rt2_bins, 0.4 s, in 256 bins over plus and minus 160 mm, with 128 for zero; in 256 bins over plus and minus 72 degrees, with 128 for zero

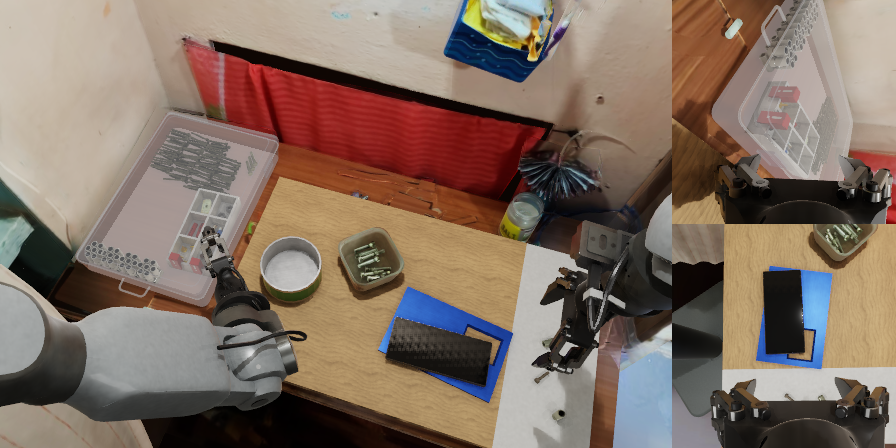R 289 -302 184, 10 14 -99, 84 -55 0, 89. L 595 104 71, 87 12 -47, 47 7 88, 88. Camera 123 27 896, 49 -14 -86, -27 -96 0

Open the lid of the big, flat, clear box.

0 128 128 128 128 128 128 0 128 127 145 129 124 128 0
